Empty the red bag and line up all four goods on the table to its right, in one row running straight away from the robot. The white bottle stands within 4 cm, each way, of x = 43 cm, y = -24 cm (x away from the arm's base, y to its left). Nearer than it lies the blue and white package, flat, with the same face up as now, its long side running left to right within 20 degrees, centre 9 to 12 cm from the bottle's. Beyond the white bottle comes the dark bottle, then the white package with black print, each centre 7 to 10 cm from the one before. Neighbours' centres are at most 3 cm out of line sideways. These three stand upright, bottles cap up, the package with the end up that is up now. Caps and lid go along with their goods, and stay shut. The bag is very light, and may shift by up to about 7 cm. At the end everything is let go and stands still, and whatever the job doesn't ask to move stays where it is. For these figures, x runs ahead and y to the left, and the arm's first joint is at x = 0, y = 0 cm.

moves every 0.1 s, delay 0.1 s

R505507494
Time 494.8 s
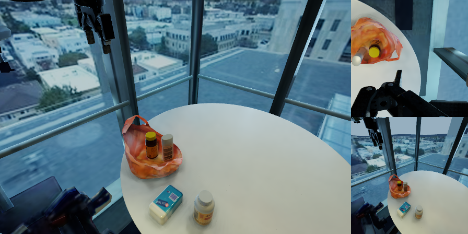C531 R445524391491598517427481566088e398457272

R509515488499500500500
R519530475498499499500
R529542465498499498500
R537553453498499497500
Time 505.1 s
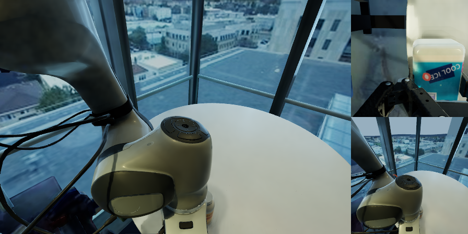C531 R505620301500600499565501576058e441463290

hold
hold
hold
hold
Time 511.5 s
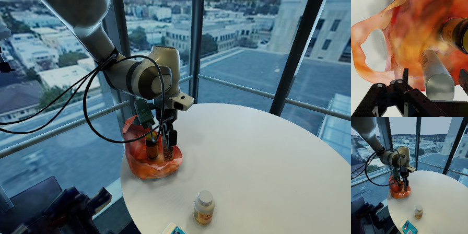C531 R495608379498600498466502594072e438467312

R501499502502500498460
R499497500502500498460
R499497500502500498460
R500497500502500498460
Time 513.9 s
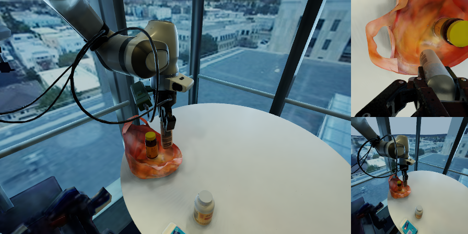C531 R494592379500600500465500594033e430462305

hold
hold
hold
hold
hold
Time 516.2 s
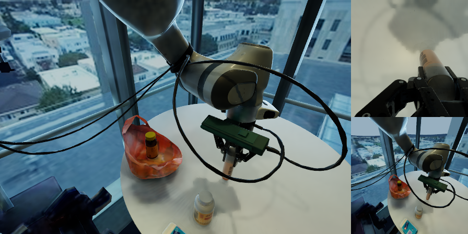C531 R547604352498600500424499565033e457476306

R511511506
R510506506
R509504506
R508504505
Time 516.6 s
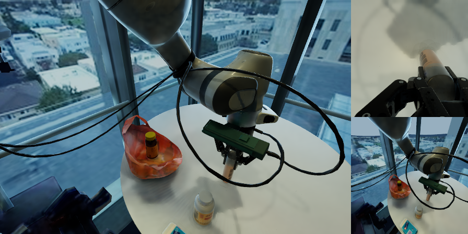C531 R548605353498600500424499564033e459478307

R507505505
R506505504
R505505503
R503503502
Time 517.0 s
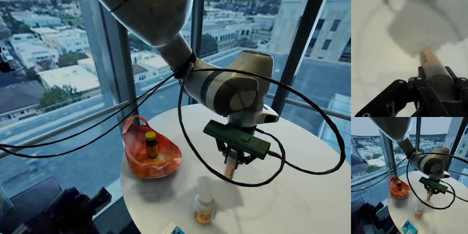C531 R550606354499600500423499564033e459479307

R502501501
hold
hold
R499499499
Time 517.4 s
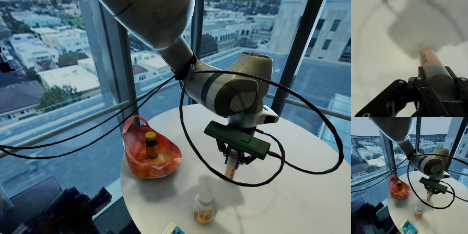C531 R550607354500600500423500564033e460480308

R499499499
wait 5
R498503499
R498506499
R498507499
R499508499
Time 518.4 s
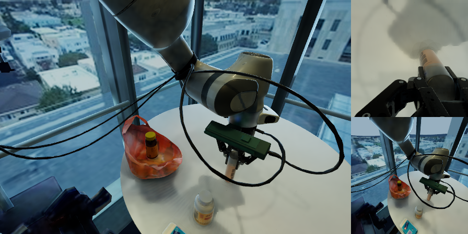C531 R550607354500600500423500564033e460480308

R499507500500500500537
R500505500500500499538
R500504500500500499537
R500504500500500500529
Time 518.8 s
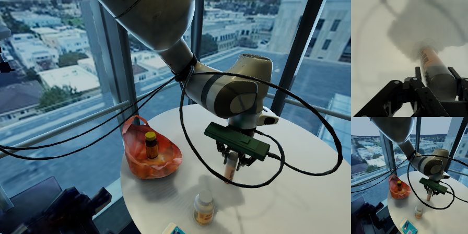C531 R550608354500600500423500564050e460480308

R499504499500500500520
R499503499500500500512
R499502499
hold
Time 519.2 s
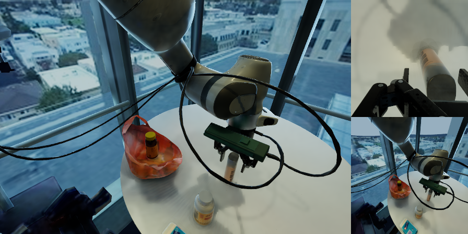C531 R550609354500600500423500564071e460480308

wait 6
R500490500
R500480500
R500463500
R499448499
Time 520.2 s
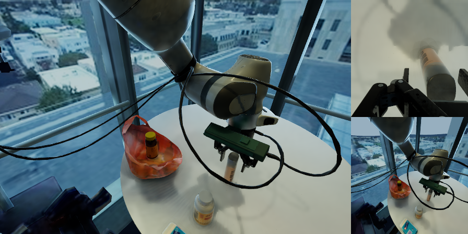C531 R551606354501600500423500564071e459479308

R489445502499497501500
R480447505499494502500
R459460514499487502500
R440472521499482502500
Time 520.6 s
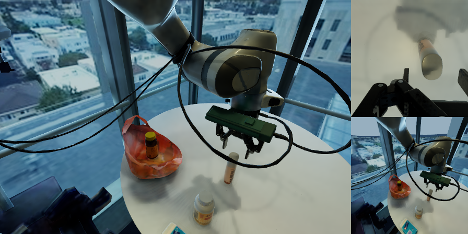C531 R549592357502600501420501561071e453473306

R425483525498477502500
R417489526498475502500
R417493525498473500500
R420495524499473499500
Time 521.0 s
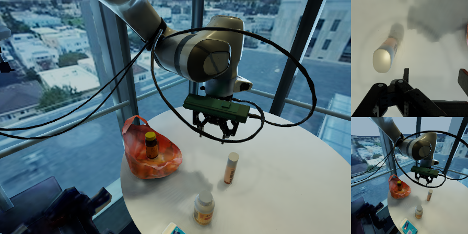C531 R530589366499600501410498544071e444468304

R422498523499472498495
R423499522499472498495
R425501522499472498500
R426502523499473497500
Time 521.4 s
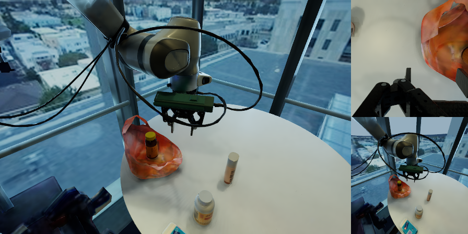C531 R503590377498600501401498514065e434463303

R433502521499475497500
R439502520499476497500
R454501513499481498500
R468499509500485498500
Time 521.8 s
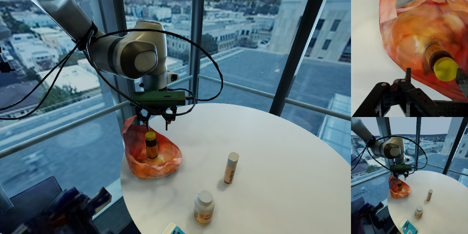C531 R482593385498600500400498491065e428461303

R485497502500491498500
R495496499500494498500
R500495497500497498500
R501495498500498498500
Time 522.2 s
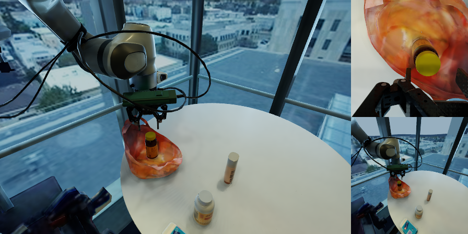C531 R478593386498600500401498484065e426460303

R501495498
R501494498
R501495498
R501496498
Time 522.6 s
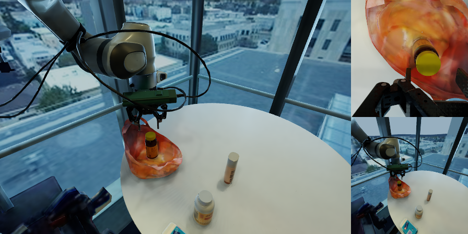C531 R478593386499600500401499483065e425460303

R500498498
hold
hold
hold
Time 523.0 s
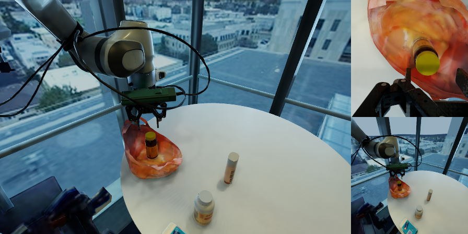C531 R478592385500600500402500482065e424460302

hold
hold
hold
hold
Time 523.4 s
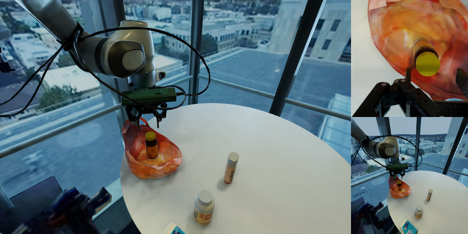C531 R478592385500600500402500482065e425460303

hold
R502509502
R504516503
R504531503
R505543504
R504546504
R503544503
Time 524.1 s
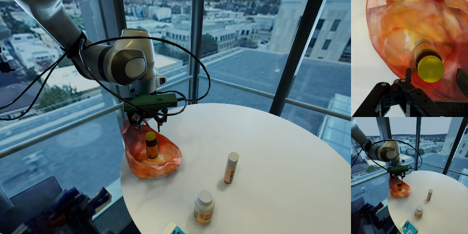C531 R478600385500600500402500481065e429462306

R503534503
R503526504
R503515504
R504508504
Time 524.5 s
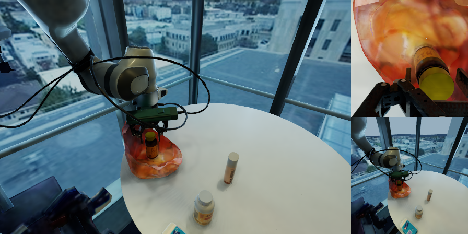C531 R478609385499600500402499481065e434465310

R503503503500502499460
R502501501500502499460
R501501501500502499460
R501501501500502499460
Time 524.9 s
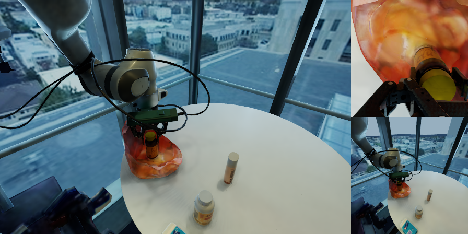C531 R478609385499600500402499481047e434465310

R501493501500502499460
R501484501500502499460
R501465501500502499460
R500448500
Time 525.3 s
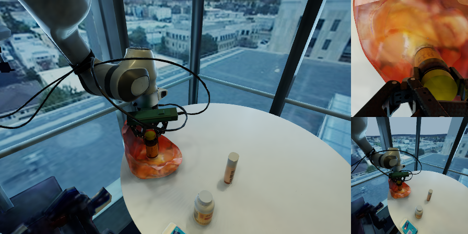C531 R479607385500600501402500481046e432464308

R498435500
R497429499
R496439499
R496453498
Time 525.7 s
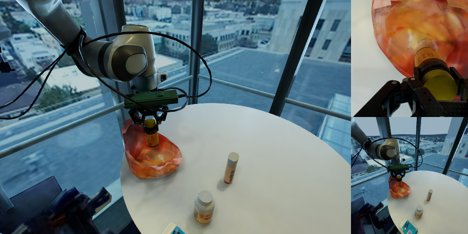C531 R480589385502600500402502482046e425460302

R495472499
R495487500500500503490
R495495501500500504490
R495498502500500504490
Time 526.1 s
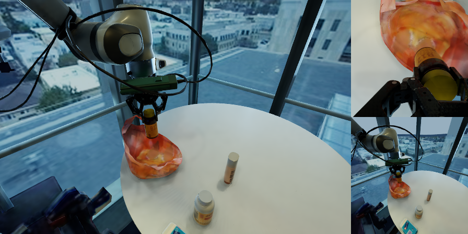C531 R480583384503600500402503482046e420458298

R496498502500500503490
R497498502500500503490
R498497502
R499497503
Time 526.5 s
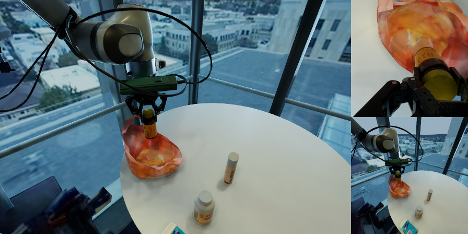C531 R479583384501600500402501482046e420458298

R500498502
hold
hold
hold
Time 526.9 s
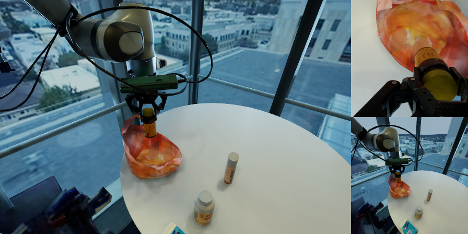C531 R479582385500600500402500482046e420458298

hold
R506500495500503500490
R512499490500506500490
R526496479500512500490
R536494470500517500490
R547493460500522500490
R552493455500525499490
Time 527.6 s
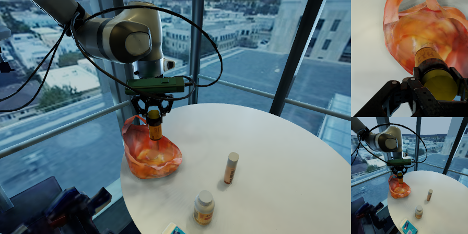C531 R488582378499600500400499495046e422458297

R554494452500526499490
R554496452499527499490
R554500453499527500490
R555504454499527500490
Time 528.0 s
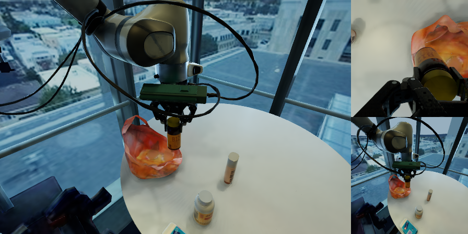C531 R506580363500600501402499520046e425458295

R556512455499527500490
R556519456499527500490
R555530459499526500490
R555538462499525499490
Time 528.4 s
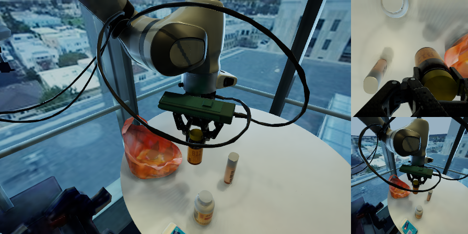C531 R522583348498600501411498545046e432460295

R549549470499521498490
R542557477499518498490
R529555487499513498490
R520550495500509498490
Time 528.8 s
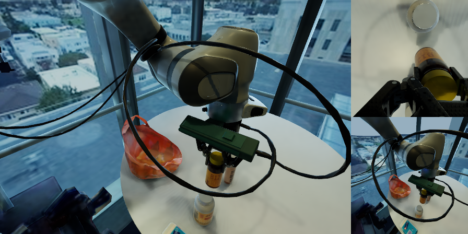C531 R534597338498600500420499560046e443465298

R513538501500505498490
R509528503500504498490
R507515503500503498490
R507507503501503498490
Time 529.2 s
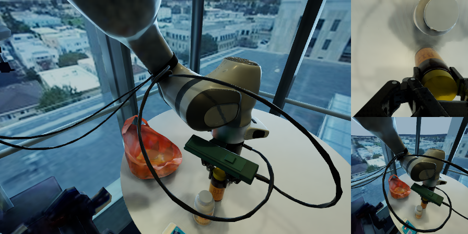C531 R535607337498600499422499562046e450469301

R506503503501502497490
R505501502501502497490
R504502502500502497490
R503502501500502498490
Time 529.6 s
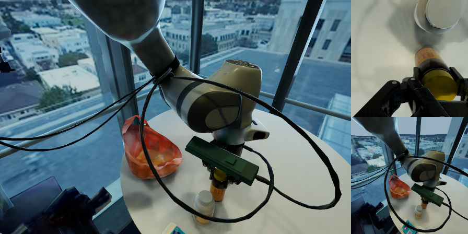C531 R536607338498600500422499563046e451470301

R502503501
R501503500
R500502500
hold
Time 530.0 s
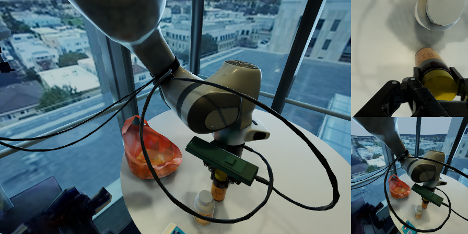C531 R537608338499600500423499564046e451471301

hold
hold
R499503500
R499506500
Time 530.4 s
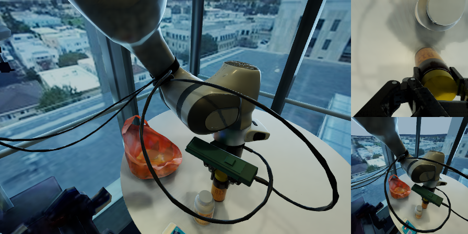C531 R537608338500600500423500564046e452471301

R499507500
R499507500
R499505500500500500537
R499504500500500500537
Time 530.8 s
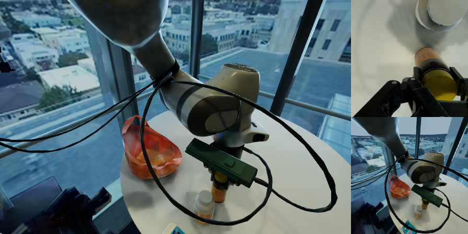C531 R537609338500600500423500564046e452471302

R499504500500500500537
R498504500500500500529
R498503500500500500520
R498502500500500500512
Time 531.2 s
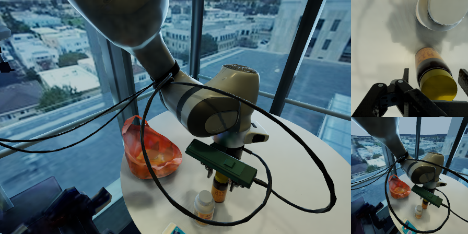C531 R537610338500600500423500564075e452471302

hold
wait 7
R500491500
R500483500
R500466500
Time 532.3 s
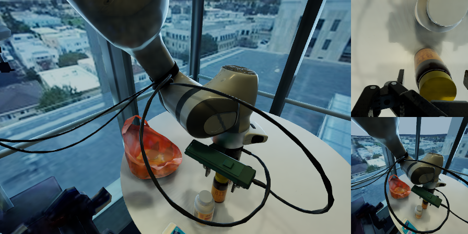C531 R537610338500600500423500564083e451471301

R499450499
R497431498
R496419498
R495419497499500502506
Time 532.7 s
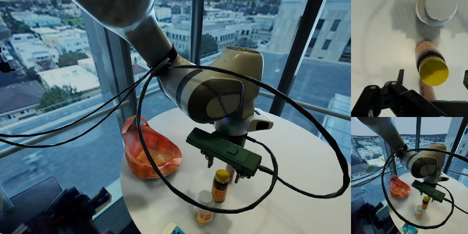C531 R538595339502600501423501564083e445467298

R494425497499500502506
R494443497499500502505
R495459497
R496477497
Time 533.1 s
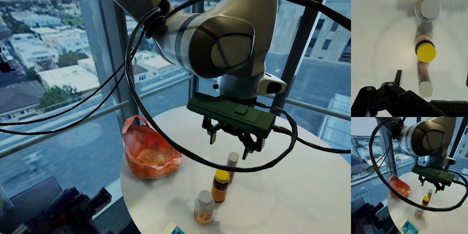C531 R538576339502600501423501564088e437462294

R497489498
R497495498
R498496498
R499496499
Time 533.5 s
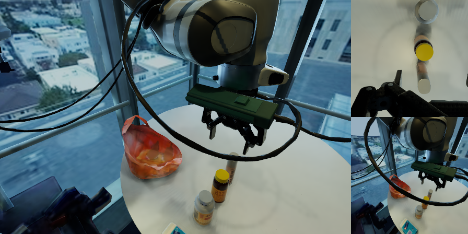C531 R537574338501600500423501564088e435461293

R501497500
hold
hold
hold
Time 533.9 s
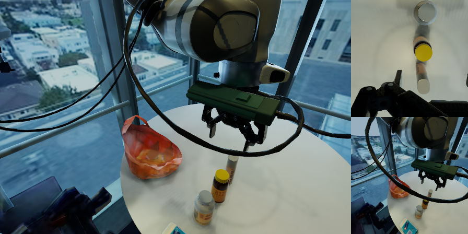C531 R537573338500600500423500564088e435461293

hold
hold
hold
hold
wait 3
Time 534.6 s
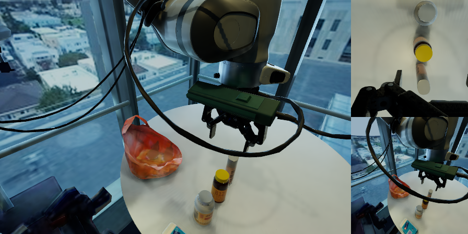C531 R537573338500600499423500564088e435461294

hold
hold
hold
hold
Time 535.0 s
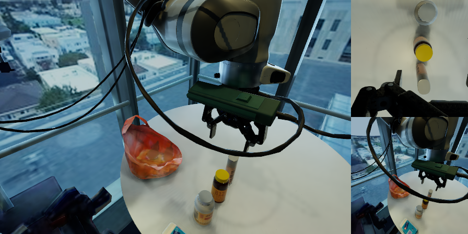C531 R537573338500600499423500564088e435461294

hold
hold
hold
hold
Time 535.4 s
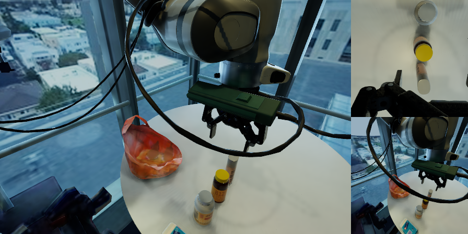C531 R537573338500600499423500564088e435461294

done
